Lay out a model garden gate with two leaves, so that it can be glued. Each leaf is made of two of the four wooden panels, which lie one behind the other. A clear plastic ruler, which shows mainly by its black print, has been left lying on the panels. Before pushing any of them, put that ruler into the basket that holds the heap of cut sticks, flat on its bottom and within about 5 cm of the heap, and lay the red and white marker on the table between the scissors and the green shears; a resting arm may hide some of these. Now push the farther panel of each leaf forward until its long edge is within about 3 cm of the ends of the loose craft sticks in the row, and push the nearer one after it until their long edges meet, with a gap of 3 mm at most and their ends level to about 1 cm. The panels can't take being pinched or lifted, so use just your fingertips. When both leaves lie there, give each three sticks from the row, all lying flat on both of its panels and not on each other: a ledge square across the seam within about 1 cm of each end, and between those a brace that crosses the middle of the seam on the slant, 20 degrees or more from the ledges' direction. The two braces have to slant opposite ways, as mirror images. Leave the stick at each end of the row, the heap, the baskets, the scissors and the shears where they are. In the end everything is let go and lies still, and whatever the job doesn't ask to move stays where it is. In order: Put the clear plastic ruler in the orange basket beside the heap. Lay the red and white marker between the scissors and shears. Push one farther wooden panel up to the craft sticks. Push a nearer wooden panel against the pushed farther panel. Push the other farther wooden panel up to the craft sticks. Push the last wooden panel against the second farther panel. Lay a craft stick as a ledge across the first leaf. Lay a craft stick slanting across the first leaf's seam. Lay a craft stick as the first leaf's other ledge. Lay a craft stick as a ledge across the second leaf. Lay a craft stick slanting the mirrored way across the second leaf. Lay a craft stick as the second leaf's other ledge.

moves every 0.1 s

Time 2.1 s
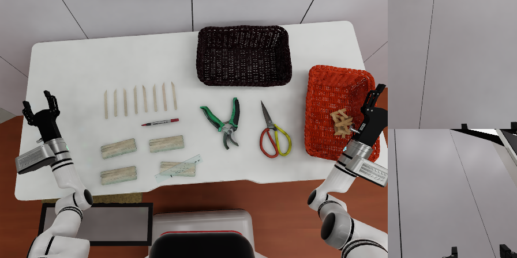C574 R620651317543456579590519462062e571639237 L379678328458487590591486540062e424644226

R499498497504504506477
R498496495507509511477
R491496494511514519485
R489493494514517524500e483470558
R482491497518518526500
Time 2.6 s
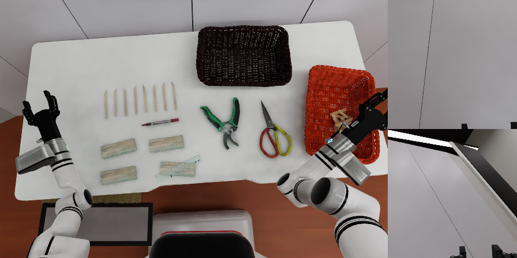C574 R619650312572462558569552449040e564631253 L379678328458487590591486540062e424644226

R481496495519519528500
R474501496519519529500
R472503496519519529500
R468506497520518529500
R467507497521518529500
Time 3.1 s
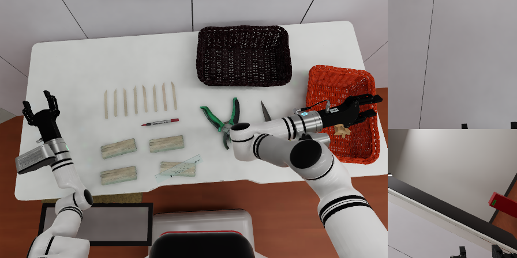C574 R606653307598497519511590458040e550616267 L379678328458487590591486540062e424644226

R463509498521518529500
R461511499521519529500
R456516499521519529500
R453518499521518529500
R449521499521518529500
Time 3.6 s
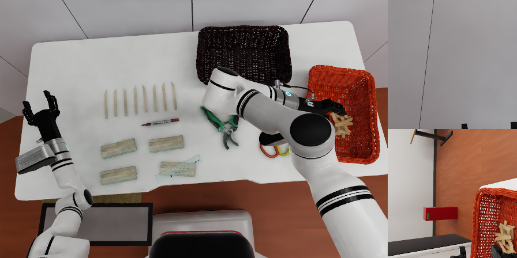C574 R584662304588548494452588499040e544602274 L379678328458487590591486540062e424644226

R447522499520519528500
R443525499520520528500
R439527498520520528500e523486505
R438529496518520527500e524493503
R437530495516519526500
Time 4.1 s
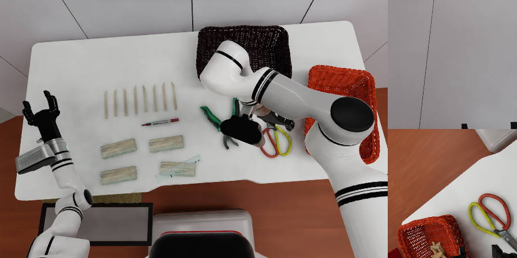C574 R553676302549587492426547548040e552596276 L379678328458487590591486540062e424644226

R437531494514519524500
R437532491512520523500
R437532489509520521500
R436532487507519520500
R438530484504519519500
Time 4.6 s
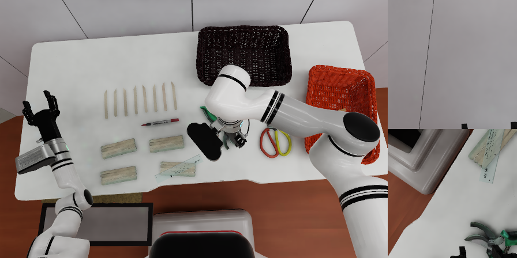C574 R521692296510599497440508580040e558606273 L379678328458487590591486540062e424644226

R440528482502518518500
R454521485500514513500
R466515487498510510500
R483508494499505505500
R495503497
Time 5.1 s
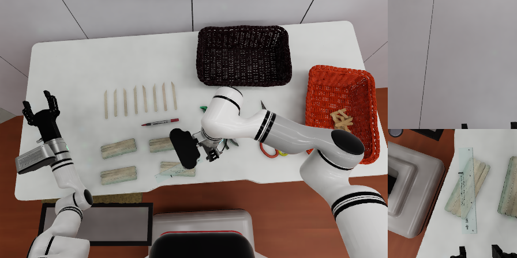C574 R504699290492600496456500590040e557614269 L379678328458487590591486540062e424644226

hold
hold
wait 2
R494509496
R488518492
R485522489499501500500
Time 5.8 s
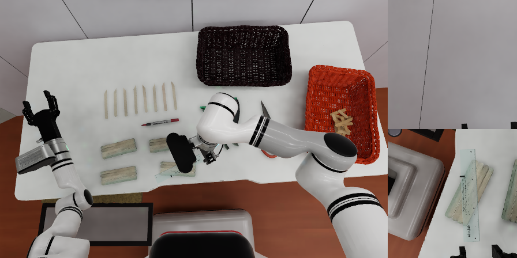C574 R501704288492600497456500590040e555616268 L379678328458487590591486540062e424644226

R485522490
R490518494
R495513497e495497502
R499509500e498494504
R500505502
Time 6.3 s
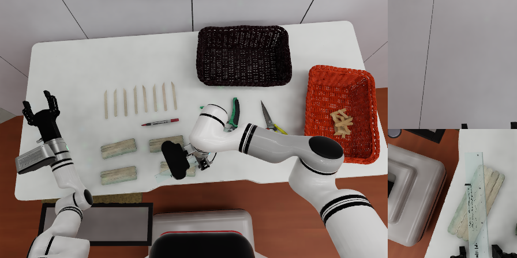C574 R498711285492600496457500590040e551617267 L379678328458487590591486540062e424644226

R500503502500500500476
R500501500500500500476
R500500500500500500485
R500500500500500500491
R500500500500500500491
R500500500500500500491
R500491500
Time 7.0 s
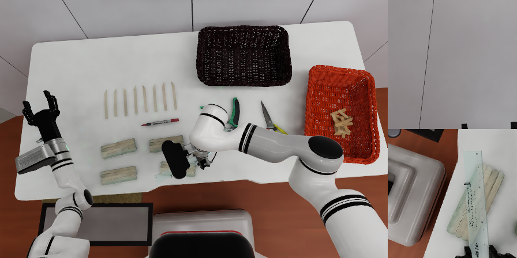C574 R498711285492600496457500590026e551617267 L379678328458487590591486540062e424644226

R500482500
R500480501
R500483501e505486508
R500490501e503489507
R500495503
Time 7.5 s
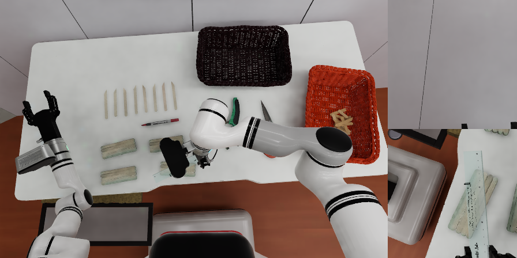C574 R498704285492600496457500590026e553613270 L379678328458487590591486540062e424644226

hold
hold
hold
R511493501500507500490
R522487502500515500490
R540479505500524500490
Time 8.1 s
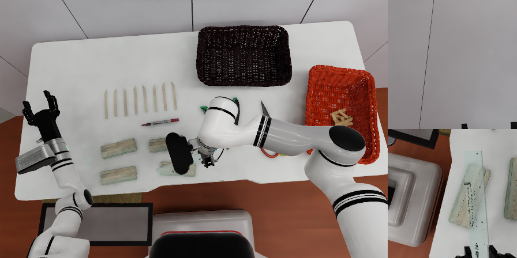C574 R503700286491600497471501596026e560612270 L379678328458487590591486540062e424644226

R550474506500531500490
R560473508500534499490
R563473507501534499490
R564478506500534499490
R563484505500534499490
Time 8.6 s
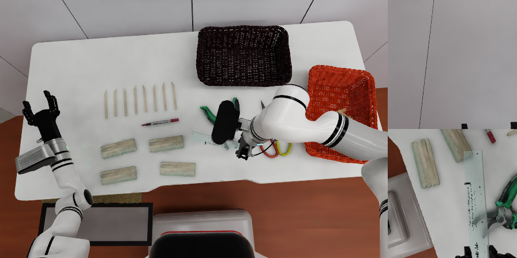C574 R531687290491600503531500595026e585608264 L379678328458487590591486540062e424644226

R561489505500535499490
R558492503500535500490
R560494503500536500490
R562496503499536499490
R563498503499536499490
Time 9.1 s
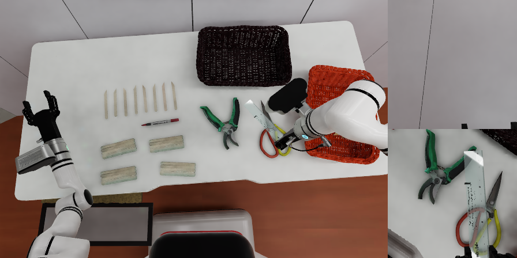C574 R558684294494600507578500563026e601606252 L379678328458487590591486540062e424644226

R564498503499537500490
R564498503500537500490
R564498504500537499490
R557502503500531499490
R552506503500527500490
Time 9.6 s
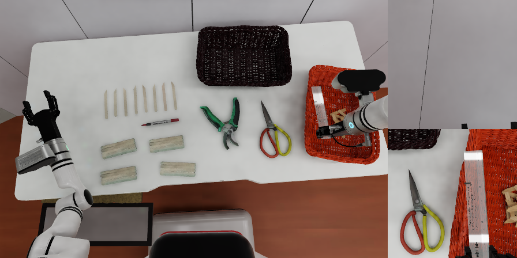C574 R590683297500600509600500500026e609603241 L379678328458487590591486540062e424644226

R537511502500516500490
R525515501500507500490
R509510501
R504504499
hold
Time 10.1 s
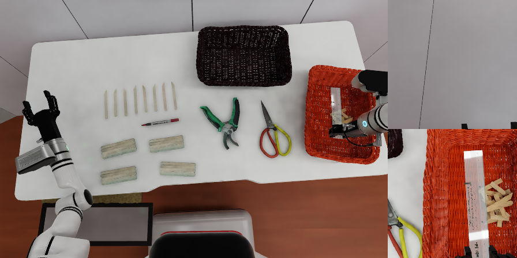C574 R599687298501600509599500489026e610604239 L379678328458487590591486540062e424644226

hold
R499512500
R499524500
R498534498
R498538499
R497532499
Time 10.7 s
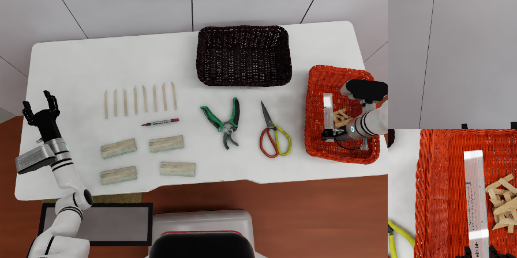C574 R599701299501600509599500489026e607610240 L379678328458487590591486540062e424644226

R498525499
R500518500
R500515499
R500510499
R500508499
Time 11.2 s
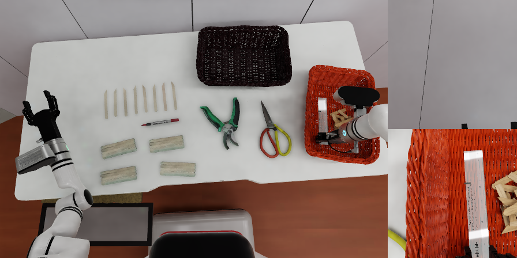C574 R598708299500600509599501489026e604614240 L379678328458487590591486540062e424644226

R500505499
R500502499
hold
hold
R500501499499500499514 L507500496494504501463
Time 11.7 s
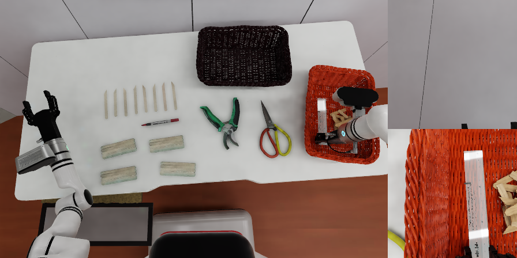C574 R598709299500600509599501489026e604614240 L379678328458487590591486540062e424644226

R500501499499500499509 L514500493489508502463
R500490500500500500506 L519500482480513503474
R501480500 L523502476474516504493
R501466501 L530501473470519505500
R501459500 L534501471468521505500
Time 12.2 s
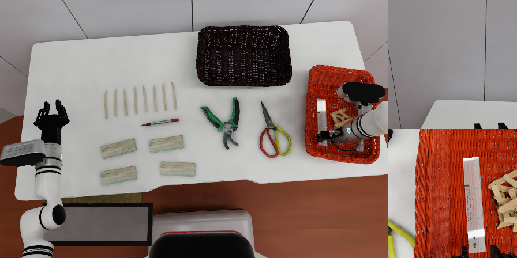C574 R598702298501600509599500489035e606611240 L392679324481519596598500520026e415642196

R504451500 L532501473469521505500
R507446498 L530502477469521506500
R516452495 L529502482470521507500
R523461492 L530500486471522507500e452460548
R522475491 L532499488471522507500e461457562
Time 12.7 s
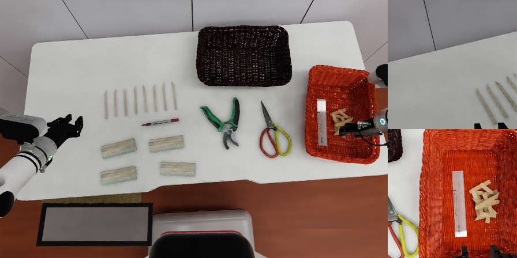C574 R604678297501600509599500490035e612599238 L411682312513572569597504477026e392624203

R516484493 L534498489472521506500
R508493496 L536500493481526506500
R504497498 L539503497490531505500
L543510500496533503500
L545513504499534502500
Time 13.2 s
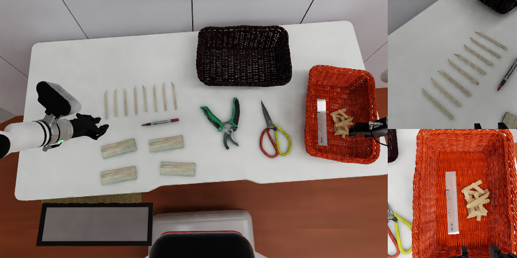C574 R607675295501600509599500489035e614596236 L430686309532587536572503430026e388613229

L546518508499534502500
L547520511499534501500
L545517512500532500500
L542516510499528500500
L531511507499520501500
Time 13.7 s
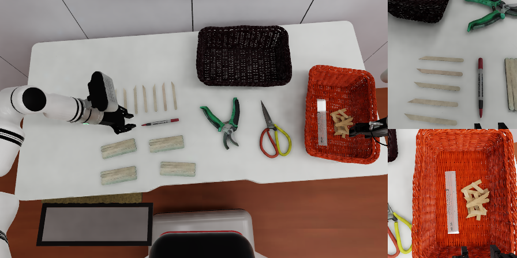C574 R607675295501600509599500489035e614596236 L447695314543589516526504404026e402615249

L523507504499513500500
L512503502500506500500
L505501500
hold
hold
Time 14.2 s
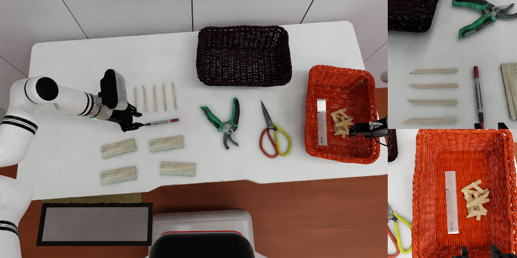C574 R607675295501600509599500489035e614596236 L453697315544589510515504401026e409615255

hold
L509511501
L517521503
L524526502499502500500
L525526503
L519521502
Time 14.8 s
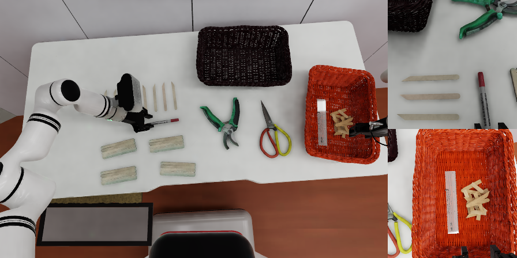C574 R607675295501600509599500489035e614596236 L461707317544589509514503401026e417618259

L512516500
L505510500
L503505500
L501503501
L501504500
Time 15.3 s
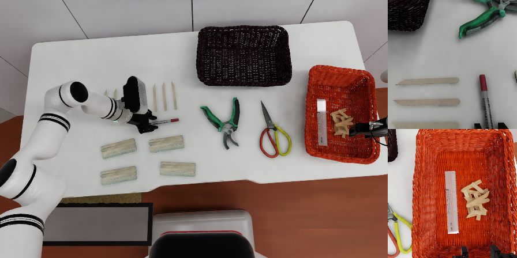C574 R607675295501600509599500489035e614596236 L463710317544589509514503401026e421619260

L501504500
L500504499
L500503499
L500503499
L500504498
L500504498
L500503499
